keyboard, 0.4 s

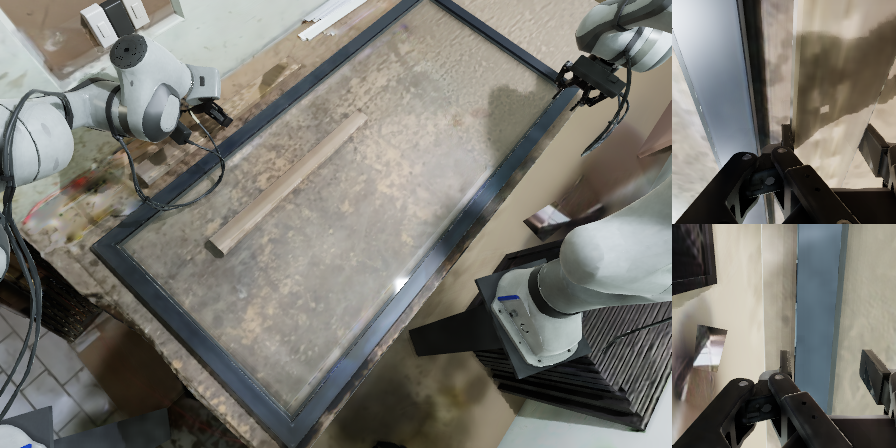R 733 787 708, 0 100 0, -75 0 66, 53. L -216 831 621, 26 91 33, -75 -3 67, 52. Camera 868, 10 93 36, 99 -10 0

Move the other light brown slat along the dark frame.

R> x1 L> d6 f18 w6 x40
